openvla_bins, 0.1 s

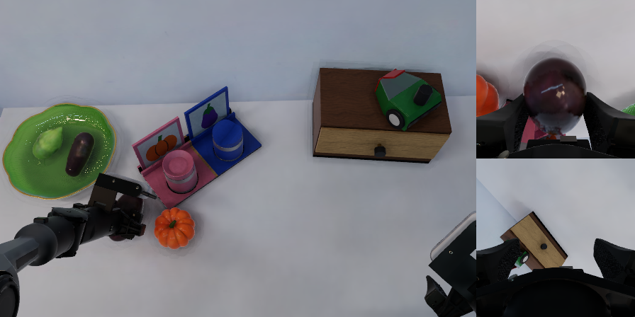R 337 154 663, 11 -21 97, -62 75 23, 96. L -231 114 883, 17 1 98, -95 -28 17, 57. Camera 855, -2 -49 -87

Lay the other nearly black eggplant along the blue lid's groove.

128 128 128 128 128 128 249 128 126 125 128 128 128 105
